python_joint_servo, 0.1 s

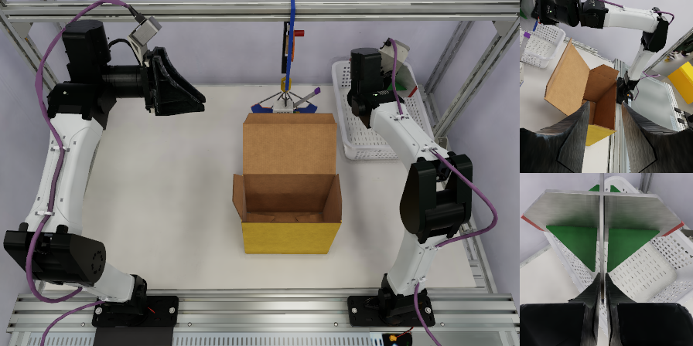R joints 11 107 90 -12 39 27, 530 -293 239, 79 -47 -39, -55 -82 -13, 3. L joints -3 87 100 -33 82 -8, 298 119 444, 8 -100 -6, -88 -10 47, 35. Camera -167 1 954, 51 1 -86, 0 -100 -1
right.servo_j([0.200, 1.867, 1.568, -0.216, 0.677, 0.473])
right.gripper.move(0.003)
left.servo_j([-0.061, 1.510, 1.749, -0.583, 1.433, -0.141])
left.gripper.move(0.035)

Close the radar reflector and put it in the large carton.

right.servo_j([0.237, 1.588, 1.449, -0.358, 0.645, 0.708])
right.gripper.move(0.000)
left.servo_j([-0.085, 1.408, 1.887, -0.701, 1.394, 0.010])
left.gripper.move(0.036)
